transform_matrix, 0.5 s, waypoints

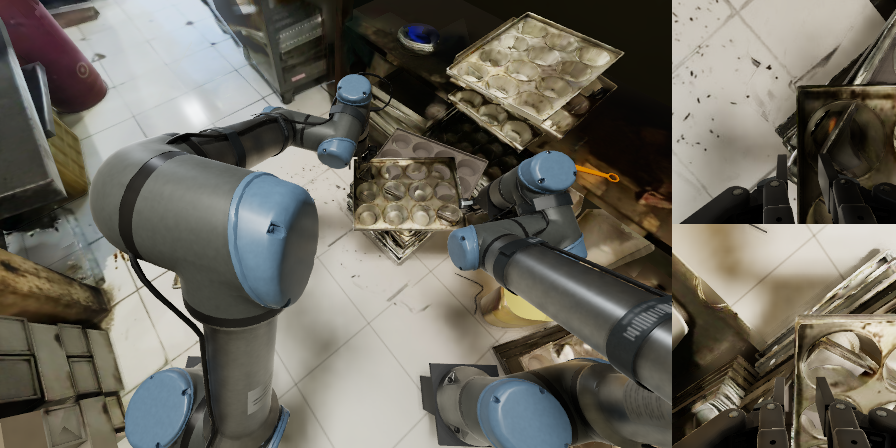R 465 -362 333, 29 -4 -96, -1 100 -5, 23. L 641 -33 307, 15 -5 -99, 1 -100 5, 24. Camera 76 1 1005, 45 2 -89, 3 -100 -1
right matrix: -0.957 -0.006 0.291 0.465 -0.020 0.999 -0.045 -0.362 -0.290 -0.049 -0.956 0.333; gripper: 0.023
left matrix: 0.989 0.006 0.150 0.641 0.013 -0.999 -0.047 -0.033 0.149 0.048 -0.988 0.307; gripper: 0.024

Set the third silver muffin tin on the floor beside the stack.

right matrix: -0.957 0.011 0.290 0.463 -0.006 0.998 -0.059 -0.363 -0.290 -0.059 -0.955 0.297; gripper: 0.024
left matrix: 0.987 -0.005 0.158 0.671 0.002 -0.999 -0.045 -0.036 0.159 0.045 -0.986 0.275
